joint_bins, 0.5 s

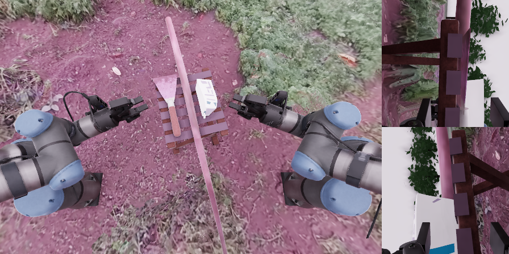R joints -35 -78 -147 -135 259 -87, 322 -153 219, 40 92 0, -6 2 -100, 53. L joints 34 -108 150 -43 -263 86, 316 179 218, 45 -89 0, 5 2 100, 54. Camera 74 3 750, 27 0 -96, 0 -100 0

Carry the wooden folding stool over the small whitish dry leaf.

137 129 125 130 142 117 154 117 125 130 129 113 136 155
